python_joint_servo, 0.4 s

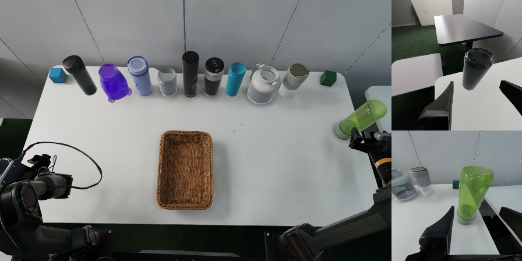R joints -61 120 -62 -71 -56 33, 370 -637 150, 93 -11 -34, -12 -99 1, 97. L joints 20 92 -15 -65 -51 17, 189 547 138, 22 83 -51, 96 -27 -2, 97. Camera 5 1 923, 42 -2 -91, 1 -100 2
right.servo_j([-1.066, 2.097, -1.075, -1.239, -0.970, 0.581])
right.gripper.move(0.097)
left.servo_j([0.354, 1.608, -0.268, -1.130, -0.896, 0.299])
left.gripper.move(0.097)

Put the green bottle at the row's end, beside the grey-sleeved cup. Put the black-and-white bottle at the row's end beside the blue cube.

right.servo_j([-0.972, 2.183, -1.183, -1.164, -0.913, 0.594])
right.gripper.move(0.098)
left.servo_j([0.519, 1.756, -0.349, -0.871, -0.888, 0.159])
left.gripper.move(0.098)
